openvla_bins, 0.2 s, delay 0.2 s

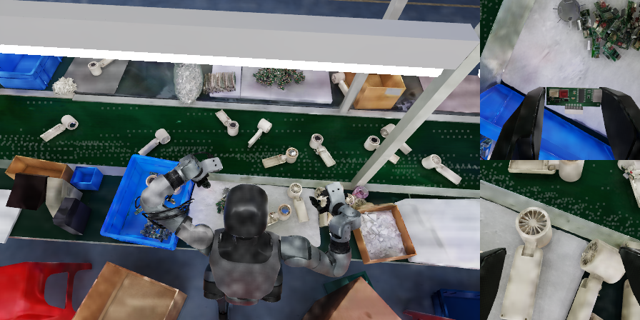R 307 129 1026, -28 -35 89, 94 -28 19, 82. L -130 86 1060, 24 43 87, 39 78 -49, 38. Camera 1108, 2 -50 -87

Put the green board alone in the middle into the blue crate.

128 128 128 128 128 128 255 87 140 133 112 103 87 0
